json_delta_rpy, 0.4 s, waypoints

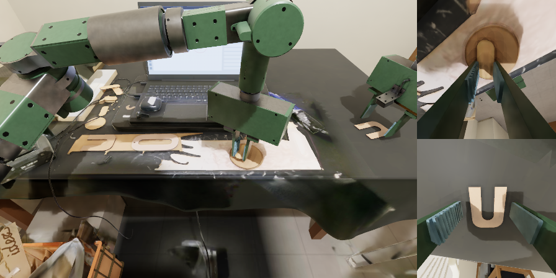R 538 -470 31, 1 1 -100, 97 24 1, 71. L 450 -88 28, 0 0 -100, -56 -83 0, 21. Base. Head -3 44. Camera 141 -5 377, 71 -2 -70, -3 -100 -1

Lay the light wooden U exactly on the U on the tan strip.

{"right": {"position": {"x": 0.5, "y": -1.2, "z": -6.1}, "rotation": {"roll": 0.0, "pitch": 0.0, "yaw": -0.1}}, "left": {"rotation": {"roll": 0.1, "pitch": 0.1, "yaw": 0.0}, "grip": 0.16}}
